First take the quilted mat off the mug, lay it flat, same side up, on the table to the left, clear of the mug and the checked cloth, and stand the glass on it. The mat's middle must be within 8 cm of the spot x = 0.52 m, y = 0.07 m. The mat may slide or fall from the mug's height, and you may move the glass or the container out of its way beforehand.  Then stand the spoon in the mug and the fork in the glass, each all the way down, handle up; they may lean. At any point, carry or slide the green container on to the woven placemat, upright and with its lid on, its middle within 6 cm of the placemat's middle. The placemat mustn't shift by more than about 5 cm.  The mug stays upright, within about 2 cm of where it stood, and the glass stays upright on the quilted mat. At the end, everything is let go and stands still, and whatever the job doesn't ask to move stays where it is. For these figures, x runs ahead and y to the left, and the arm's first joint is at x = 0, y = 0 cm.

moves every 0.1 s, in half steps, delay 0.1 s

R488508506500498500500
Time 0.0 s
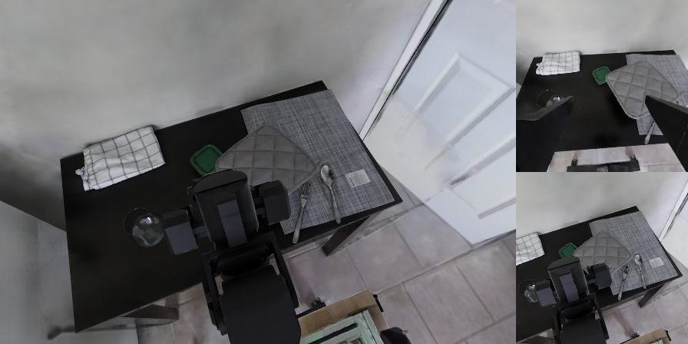C562 R481616303475564572595501532087

R458530519498490499500
R417560530498480499500
R380588532498470499500
R356610522498466499500
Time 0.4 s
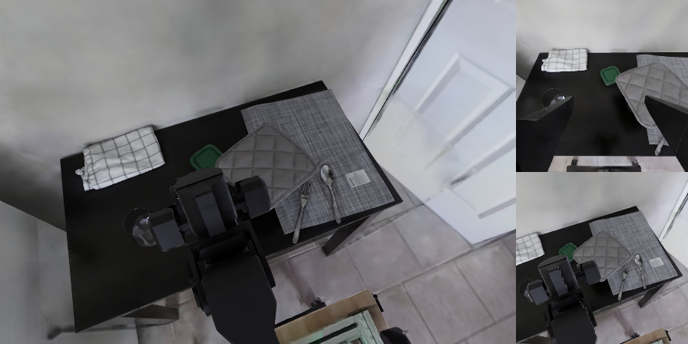C562 R470625307468565569591501541086

R347622500500464497500
R352622476500466497500
R373612462498468499500
R405590461498474499500
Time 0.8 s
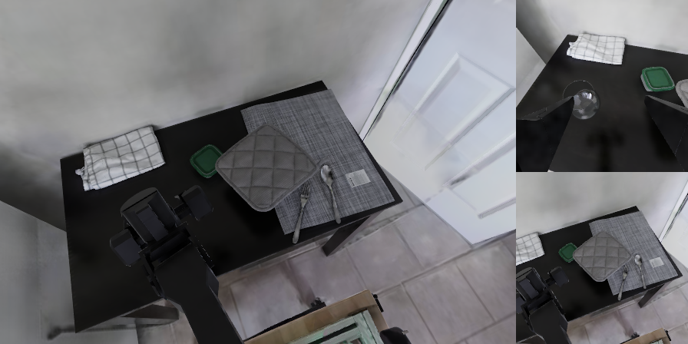C562 R441649305454566559578499562086

R443556472498486499500
R477522488
R497504498
hold
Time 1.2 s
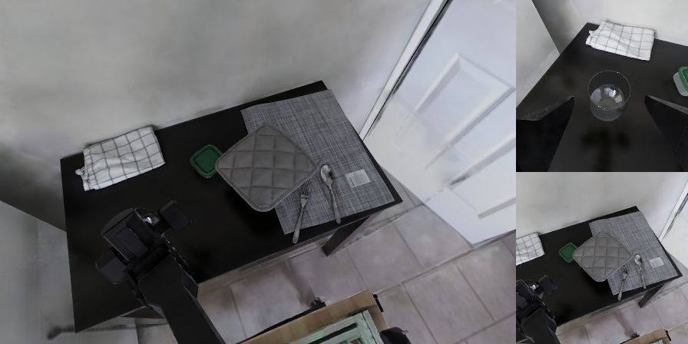C562 R430659300449567554572499570086

hold
hold
R496510505
R491520508
R489526512
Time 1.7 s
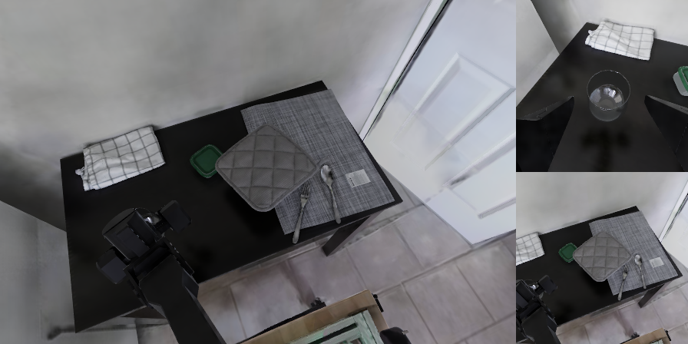C562 R430660301449567554572499569086

R490526513
R494518508
R492516507
R492518511
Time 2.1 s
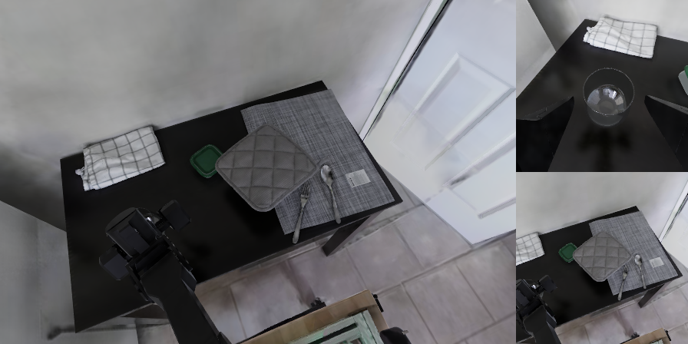C562 R429664303449567554572499569086

R493516510
R491512508
R491514508
R490514510
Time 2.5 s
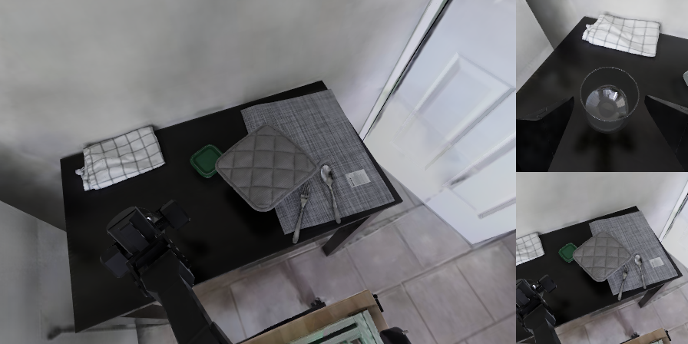C562 R427667305449567554572499569086

R492508507
R492506507
R492508507
R492512507
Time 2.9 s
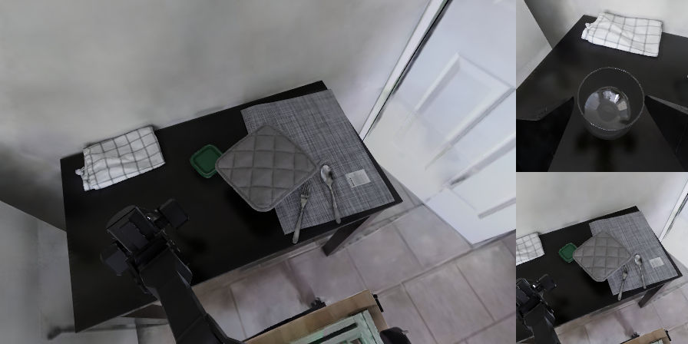C562 R426670306449567554572499569086

R494506505
R498502503502500501495
R499500502502500501495
R500500500500500500492
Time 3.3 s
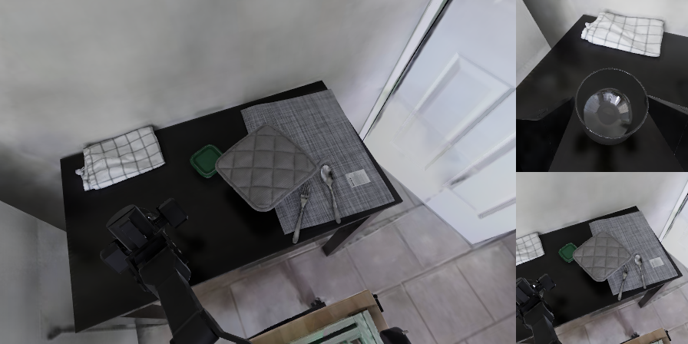C562 R425671307449567554572499569085

R500500500500500500492
R500500500500500500492
R498500499500500500492
R498500499500500500495
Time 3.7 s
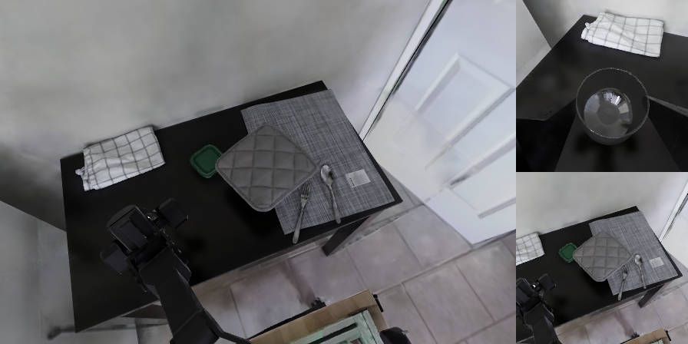C562 R425671307449567554572499569076

R500500500500500500495
R502494501500500500506
R500484500
R500480500
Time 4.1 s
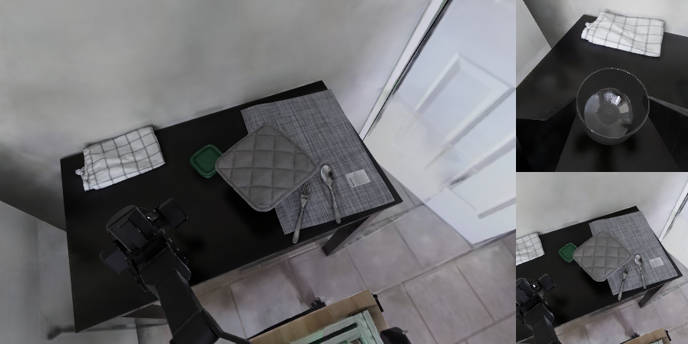C562 R425670307449567554572499569075

R498476499
R498478499
R499480502
R499488502
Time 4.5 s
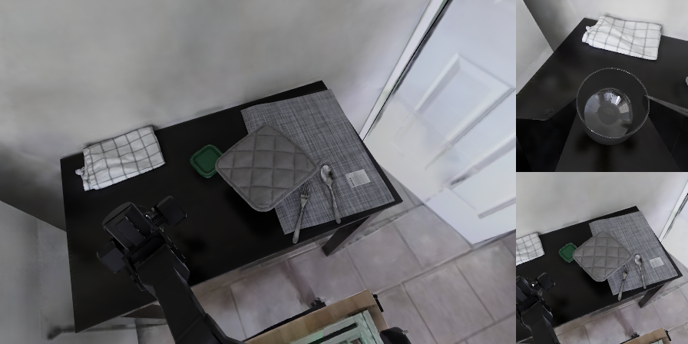C562 R425667307449567554572499569075

R500494500
hold
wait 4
R482500474500492500500
R446506409500476500500
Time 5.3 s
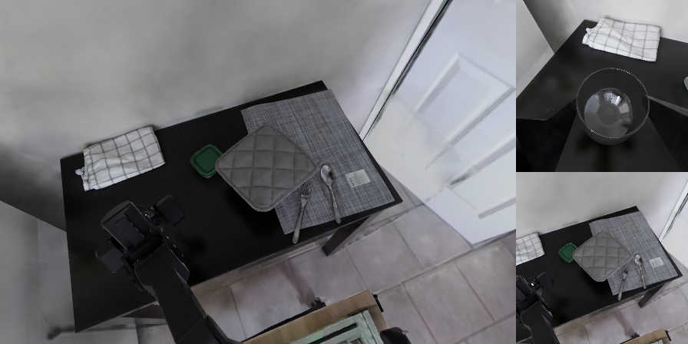C562 R425666306449567554572499569075

R424510358500462500500
R439512371500466500500
R475504441500484500500
R497500488
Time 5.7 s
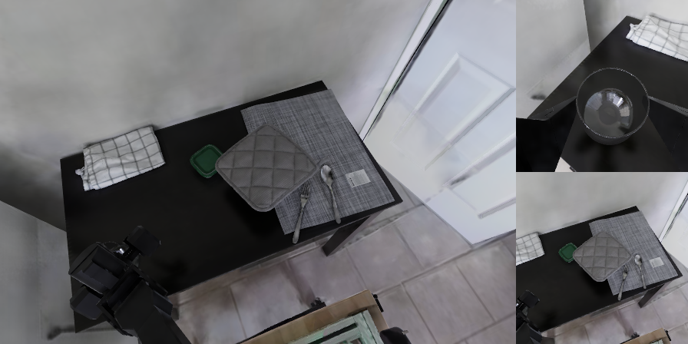C562 R413667284439567542556500583075

hold
hold
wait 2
R500508500
R499524502
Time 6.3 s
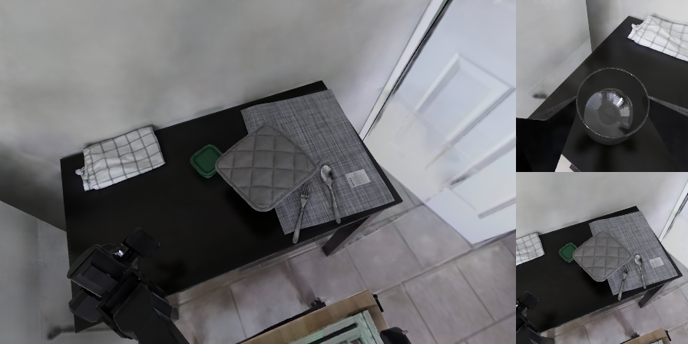C562 R413667284439567542556500583075

R499530502
R500518500
R500504500
hold
